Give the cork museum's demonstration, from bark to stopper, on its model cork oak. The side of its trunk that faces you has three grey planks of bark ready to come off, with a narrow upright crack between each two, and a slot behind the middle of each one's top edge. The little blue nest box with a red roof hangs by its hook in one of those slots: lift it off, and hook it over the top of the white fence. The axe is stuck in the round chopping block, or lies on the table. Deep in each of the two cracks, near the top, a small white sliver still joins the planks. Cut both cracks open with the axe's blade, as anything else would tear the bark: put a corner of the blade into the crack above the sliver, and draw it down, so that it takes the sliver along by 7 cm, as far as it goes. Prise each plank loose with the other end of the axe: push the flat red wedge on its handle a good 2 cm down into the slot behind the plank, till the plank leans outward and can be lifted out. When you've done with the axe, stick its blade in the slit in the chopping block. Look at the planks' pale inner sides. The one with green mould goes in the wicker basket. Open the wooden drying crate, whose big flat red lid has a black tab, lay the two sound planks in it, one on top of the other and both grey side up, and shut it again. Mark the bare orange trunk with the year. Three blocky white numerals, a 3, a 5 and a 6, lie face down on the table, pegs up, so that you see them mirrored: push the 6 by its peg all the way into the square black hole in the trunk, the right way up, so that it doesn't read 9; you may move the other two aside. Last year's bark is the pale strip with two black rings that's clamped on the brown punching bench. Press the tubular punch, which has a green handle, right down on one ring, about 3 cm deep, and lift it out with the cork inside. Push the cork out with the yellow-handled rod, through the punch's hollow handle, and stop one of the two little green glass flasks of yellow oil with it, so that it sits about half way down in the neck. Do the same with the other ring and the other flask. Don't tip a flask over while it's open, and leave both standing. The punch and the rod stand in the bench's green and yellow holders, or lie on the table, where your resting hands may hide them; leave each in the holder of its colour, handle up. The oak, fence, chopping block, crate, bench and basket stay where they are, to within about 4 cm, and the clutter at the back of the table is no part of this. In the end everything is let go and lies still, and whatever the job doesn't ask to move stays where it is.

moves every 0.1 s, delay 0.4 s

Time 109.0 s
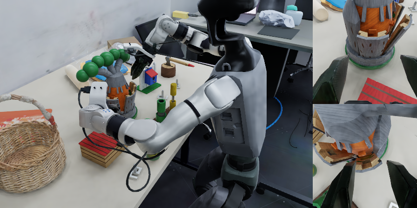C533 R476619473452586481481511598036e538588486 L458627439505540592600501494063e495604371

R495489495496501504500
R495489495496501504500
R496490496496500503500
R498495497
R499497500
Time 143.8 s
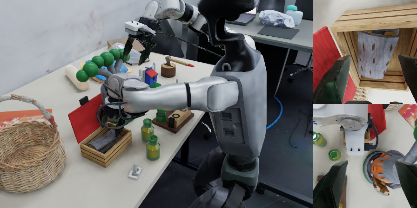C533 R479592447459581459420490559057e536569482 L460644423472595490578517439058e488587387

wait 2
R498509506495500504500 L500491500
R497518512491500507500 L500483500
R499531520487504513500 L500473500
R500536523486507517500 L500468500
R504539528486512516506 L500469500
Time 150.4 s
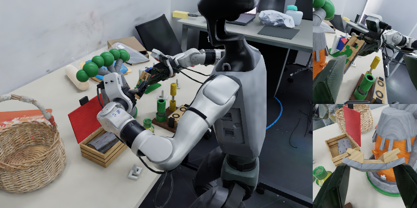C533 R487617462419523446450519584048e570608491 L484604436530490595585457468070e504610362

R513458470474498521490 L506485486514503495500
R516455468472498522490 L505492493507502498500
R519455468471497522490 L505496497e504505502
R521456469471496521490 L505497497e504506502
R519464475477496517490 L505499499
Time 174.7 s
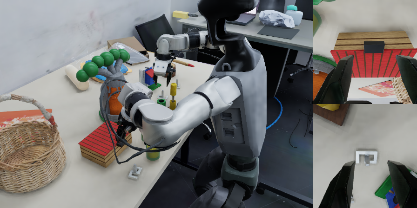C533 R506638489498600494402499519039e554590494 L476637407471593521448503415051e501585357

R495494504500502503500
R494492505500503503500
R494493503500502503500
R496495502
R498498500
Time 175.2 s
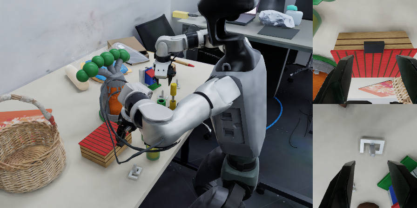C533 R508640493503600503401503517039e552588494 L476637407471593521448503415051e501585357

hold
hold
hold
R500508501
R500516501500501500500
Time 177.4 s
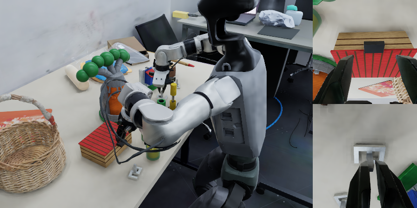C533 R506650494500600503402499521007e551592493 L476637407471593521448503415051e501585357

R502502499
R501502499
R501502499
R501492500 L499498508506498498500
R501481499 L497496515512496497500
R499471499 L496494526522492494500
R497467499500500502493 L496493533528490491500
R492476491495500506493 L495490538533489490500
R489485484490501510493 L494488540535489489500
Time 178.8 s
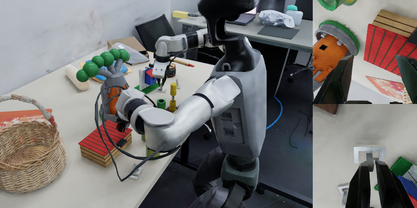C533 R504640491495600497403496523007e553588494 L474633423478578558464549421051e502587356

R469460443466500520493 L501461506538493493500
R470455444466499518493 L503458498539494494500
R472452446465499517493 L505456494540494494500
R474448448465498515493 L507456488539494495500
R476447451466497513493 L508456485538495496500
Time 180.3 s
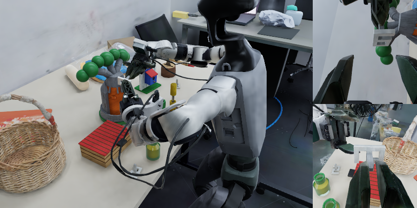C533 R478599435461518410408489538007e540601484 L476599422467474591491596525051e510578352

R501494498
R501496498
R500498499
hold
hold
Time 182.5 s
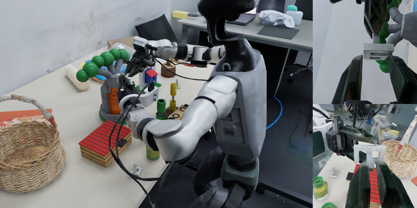C533 R478597435460516410409488539007e540601484 L473597432465476590493597523028e508589351

hold
hold
R501500500500499499526
R501500500500499499526
R500500500500500500519 L500497499
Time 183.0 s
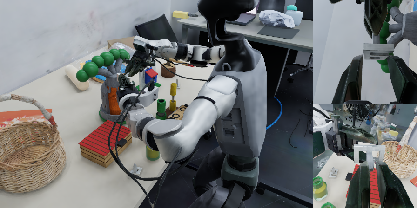C533 R477597435459515410409487539007e540601484 L473597432465475591492597523028e508589351

R498501502 L500497499
R499501502
R499502502
R499501502
hold
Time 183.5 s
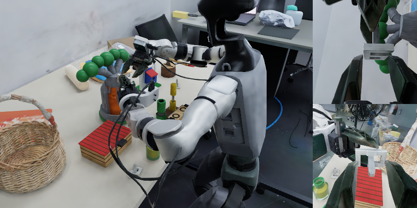C533 R478597435461515409408487537032e540601484 L473598432466477591492597522028e508589351

hold
R504499510
R509497520
R512505529501504498500
R512512532501508497500
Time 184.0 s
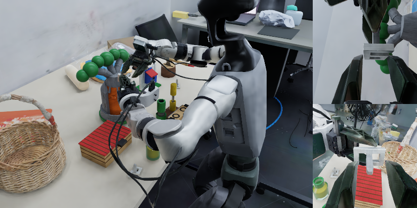C533 R478597435461515409408488538032e540601485 L473597432466476591492597522028e508589351

R509530533504514493500 L497503502502498493490
R505543533506519489500 L495506504504496486490
R504552535509520485500 L494515507507494475490
R504555538511519482500 L494522509508492467490
R505554541512515478500 L494528511509491462490
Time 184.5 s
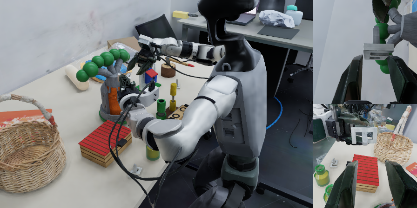C533 R481601447453520414412490546032e547601489 L473597432465476591493597522028e508590352

R506552543512513475500 L495530511509491460490
R506543539510510477500 L497532512509491460490
R507533531508507480500 L500533512508491460490
R506520519505504488500 L503534514508491460490
R504511509502501494500 L506534514507490460490
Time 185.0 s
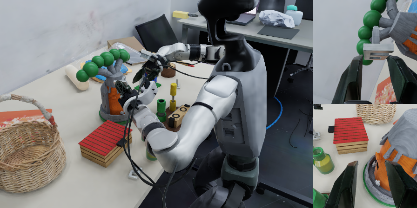C533 R482622463440544433426502567032e555602492 L469605435446484583529589536028e507600354

R502505502 L509532515506488461490
R501503502 L512530515505487462490
L518530516502486462490
L521529516500485462490
L524528518496485464490
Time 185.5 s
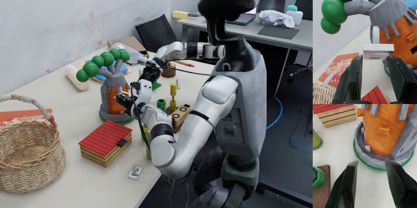C533 R483632472446560442433511574032e553600492 L468621440431511571565551556028e508614362

L523529517492484465490
L520526516489486473490e517513559
L518524514488489480490e517506549
L511514508491494490490
L506506504496499497490
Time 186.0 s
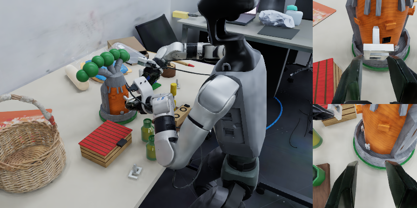C533 R483633473446561442433511573032e553600492 L475633447431548554565508576028e510627380

L504499504
L505497506
L505497506
L506497507
L505497506
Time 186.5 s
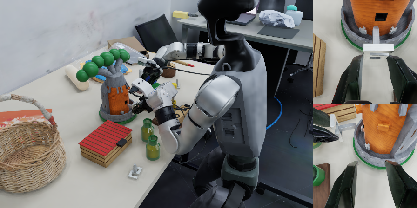C533 R483633473446561442433511573032e553600492 L479641449438569537553504584028e515630396

L503497504
L502498503
L501499502
hold
hold
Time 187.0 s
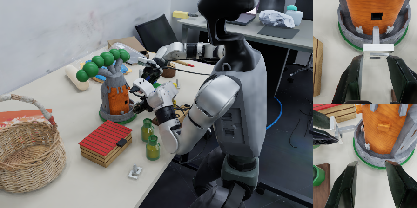C533 R483633473446561442433511573032e553600492 L480641450438569538555503583028e515630396

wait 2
L496500502500498498490
L492500505500496497490
L489501507499496497490
L487503506499497498490
L487503505
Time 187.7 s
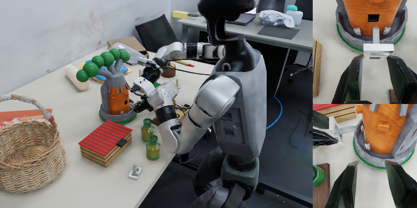C533 R483633473446561442433511573032e553600492 L480640451438568539556503583028e515630397

L486503506
L484502505e496495509
L483502505499497500490e496495509
L482501503499497500490
L485500506
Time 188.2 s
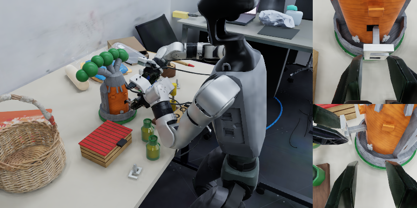C533 R483633473446561442433511573032e553600492 L477640455439570538555501584028e512628400

L489500503
L493500500
L496500498
L496500498
L496500498
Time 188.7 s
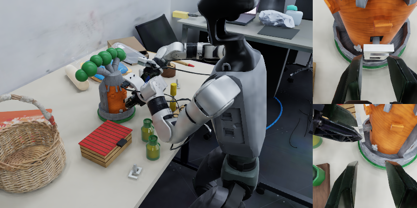C533 R483633473446561442433511573032e553600492 L472640458439570538554501584028e510625403

L497500498
L497500498
L498500498
L498500498
L498500498
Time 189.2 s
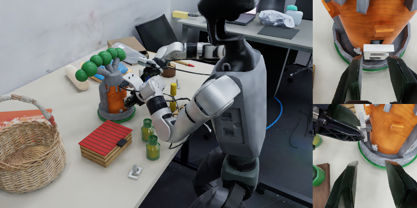C533 R483633473446561442433511573032e553600492 L471640459440570538554501584028e510625404

L498500498
L498500498
L498500498
L498500498
L498500498
L499500500498495500490
L500499501496490499490
L500499500497491499490
L500500500499496500490
L498500501
L495500503
L493500504
L493500504
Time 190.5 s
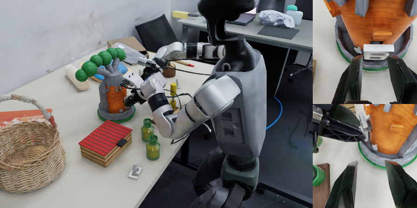C533 R483633473446561442433511573032e553600492 L471640459438572531547502588028e511624407

L495500502
L498500501
L500500500
hold
hold
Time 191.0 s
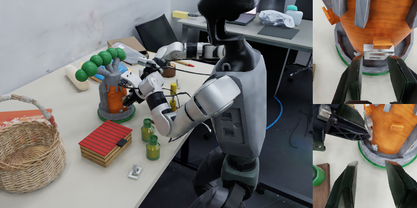C533 R483633473446561442433511573032e554600492 L470640460438572531547502588028e510623407

hold
R508500504499504506500 L500500500500500500516
R515501507498507512500 L500500500500500500516
R534498512494514521507 L500500500500500500513
R544492515492520528507 L504500504
R547485513493520528509 L507490503
R538474510494518528505 L508480501
R537473506495515524505 L509471499502503502500
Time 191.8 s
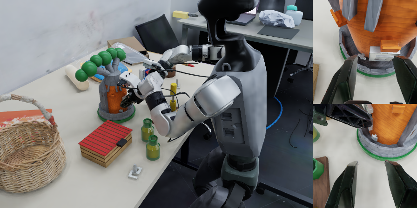C533 R489636476439557445438508578033e562602492 L468640459437572529545503589041e510623407

R541477502495514521500 L510469499503504505500e507498511
R539477488495512520500 L510483497505509516500e510512490
R536477477494510520500 L508496495506512526500
R528480471494506516500 L504503485506516532500
R522484473495504513500 L510498488510523531500
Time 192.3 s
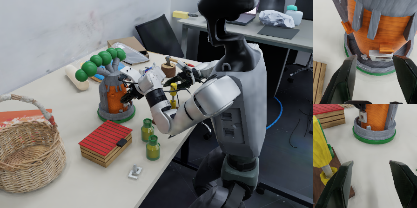C533 R512635481412529462461501592044e590604487 L469634458435570529545505589042e510623407

R513491482497502507500e513503483 L509486481510529515500
R508497490 L508475477508533501500
R504501495 L505470487494523497500
R504503495 L504475496481510501500
R504504495498499497500 L503486504478503505500
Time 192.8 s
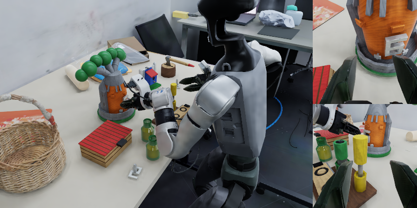C533 R525627474404503474474501596045e603603478 L470634450423543548559518579042e510628390

R504503495 L500502498479499506500
R503503497 L499508496487499503500
R502502498 L501507498494500500500e495494500
R501501499 L500505498e496495495
L501503500
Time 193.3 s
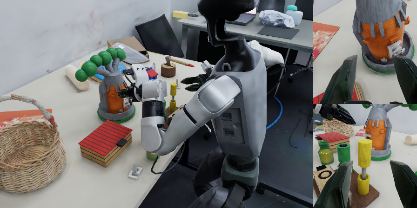C533 R526626472403502474474501597045e604604476 L470622447432546557573533560042e500619384

L502502501
hold
hold
hold
hold
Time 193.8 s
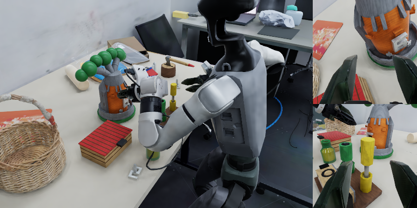C533 R526627472404503473473502596045e604604476 L470623447431549553572540557042e498617386

hold
hold
hold
R492500498
R485500496500501500500
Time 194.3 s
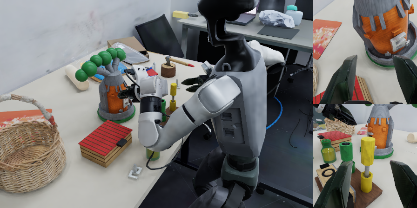C533 R526627472404503473473502596045e604604476 L470623447431550553572539557042e498617386

R479500494
R477501492
R477501492501501500500
R478501493
R487501495
R494500497
R498500499500500500460
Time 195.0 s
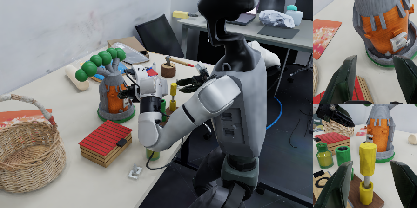C533 R519627470403503474475503597045e601607477 L470623447431550553572539557042e498617386

R499499499500500501460
R499498499500500501469
R499498500500500501479
R499498500501500501479
R499498500501500501479
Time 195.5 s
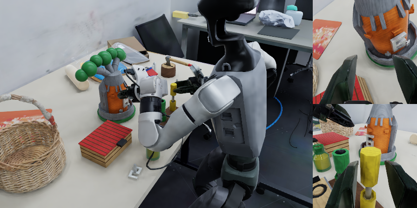C533 R515628468403504475475503597026e599609477 L470623447431550553572539557042e498617386

hold
hold
hold
hold
R500491500 L503501503505502498500
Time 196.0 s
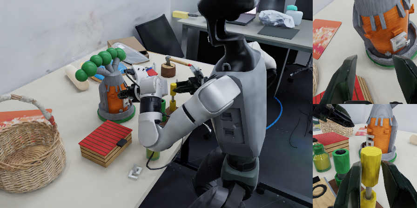C533 R515627468403504475475502597022e599609477 L470623447431550553572539557042e499617385

R500484500 L506503506511504497500
R500475500 L512503508522509496505
R500473501 L518503510529513497500
R500474501 L531498507533517500507
R500477502 L541490506534518503505
R495477507500501500490 L548485500529515505505
R491475511502501500490 L551484497523512505500
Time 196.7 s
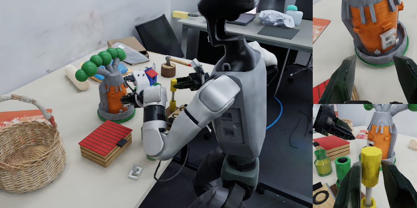C533 R515621468403503474474500597022e600605479 L473629447439548564579524557045e503620378

R497473506500501499490 L547489496515509504500
R505472498497502499490 L541495496510506502500
R505480496496501500490 L536504496504504500500
R500486499 L535512495500502499500
R499494502 L531513496498501498500
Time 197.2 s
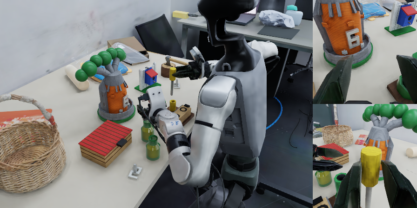C533 R513610469403503474474499597022e600597483 L490631446454520586588503547053e521624361

R500499502 L528513496497500498500
R500500502 L519507498
R500501502 L512501500
R500501502 L507498502
R500501502 L507497502
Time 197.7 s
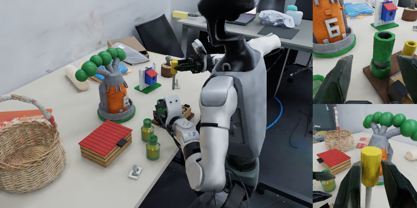C533 R515604468403503475475501597022e601590484 L503636444456519588590502544053e529623357

R500502502 L507497501
R500502501 L506498501
L505497501
L503498501
L502498500
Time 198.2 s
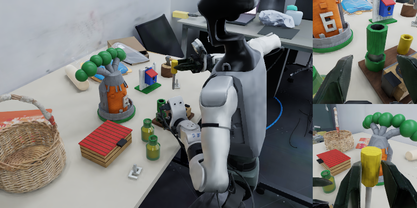C533 R515604468403503475475502597022e601590484 L506638443456521587589502545053e531623357

hold
hold
hold
hold
L497501507
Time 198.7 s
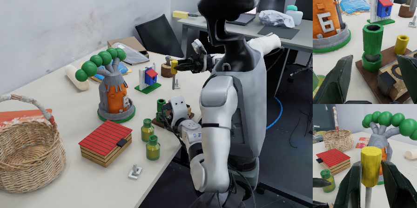C533 R515604468403503475475502597022e601590484 L507637444457521588590501544053e531624357

L494502515
L491505520500499500500
L490510520
L490510520
L490509520
L494508512
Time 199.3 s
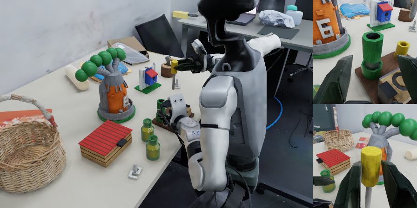C533 R515604468403503475475502597022e601590484 L505636447456518588590502544053e530626360

L498507505
L499504501499500499460
L499503500500500499460
L499502500500500499460
L499502501500500499468
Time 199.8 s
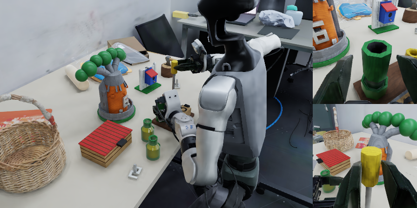C533 R515604468403503475475502597022e601590484 L502638455456518588589502545053e527630367

L499502500499500499468
L499502500499500500468
hold
hold
hold
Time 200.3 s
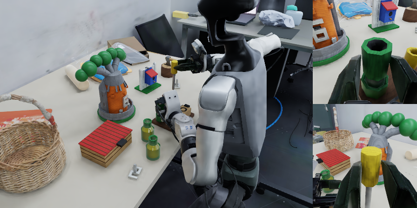C533 R515604468403503475475502597022e601590484 L502638455456518588589501545032e527630368

hold
R501505503507499499490 L500493500
R502510505513497498490 L500484500
R504520508523493494490 L501475500
R506526509529491490490 L500468500503500501490
R508528509533489486490 L501474504506505501490
R509526508535488484490 L502481509508510501490
R510523508535487484490 L507486511508516500490
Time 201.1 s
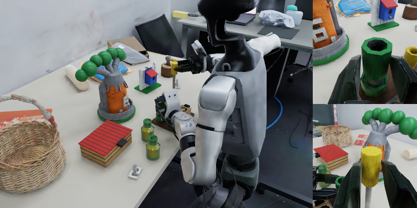C533 R515607469404507474473494596022e600589484 L502637455456522587590502545032e526630368

R509521508534486484490 L510489511507519500490
R507522505532484484490 L518490509506522500490
R505525502531483484490 L523488507505523500490
R503524501525485487490 L535487505502527501490
R503521500519488490490 L545486503500531502490
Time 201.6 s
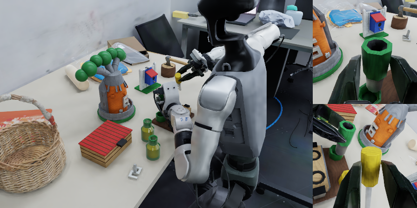C533 R520620472415543469451460578022e598580486 L504630458469517593595500532032e521629369

R501512501511494495490 L544494500497526502490
R500505502505498499490 L538501496496520502490e494498505
R499500502 L523502496497510501490
R499499501 L509497499500504501490
R498499501 L502494501
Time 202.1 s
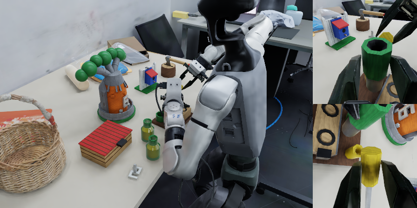C533 R522630471434570473427448545022e591575489 L517628461507517598600501493032e514626370

R498499501 L500494501503500501490
R499499501 L500493501503500501490
L500493501503500501490
L500494501
L499496501
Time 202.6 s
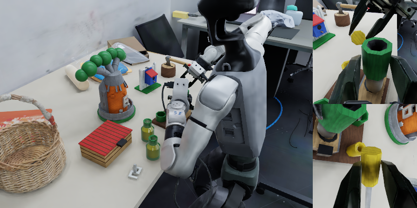C533 R522631471434571474427448543022e590575489 L524630460519522596598500480032e513625371

L499497501
L499498501
hold
hold
hold
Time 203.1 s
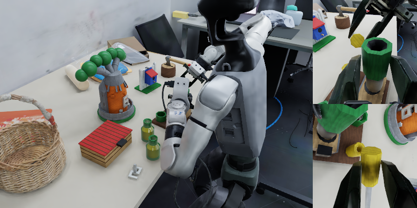C533 R522631471434570474427447543022e590575489 L524629461519521596598501480032e513625371

hold
L500503499
L500506498501500500490
L499506498
L500508499
L500509499
L501511499
L501511499
L501511500
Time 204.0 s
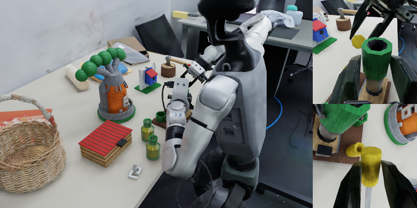C533 R522631471434570474427447543022e590575489 L524628461519518596598502480032e514626370

L501512499
L501513499
L501514499
L500517499496500500490
L500500500500500500490
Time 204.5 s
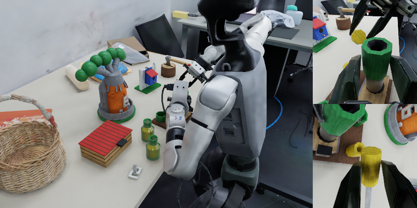C533 R522631471434570474427447543022e590575489 L524631461519517597598502480032e514626370

L500500500
hold
hold
hold
L499504498500499499490
